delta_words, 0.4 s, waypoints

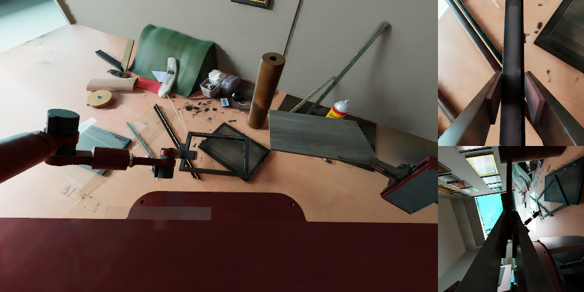R 453 450 250, -72 10 69, -3 98 -17, 5. L -173 832 508, 5 86 51, 100 0 -10, 25. Base. Camera 908, 1 83 56, 100 -1 0

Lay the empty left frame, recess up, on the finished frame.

R right 0 tipaway 0 close 5 L right 0 tipaway 0 close 25 B500494480
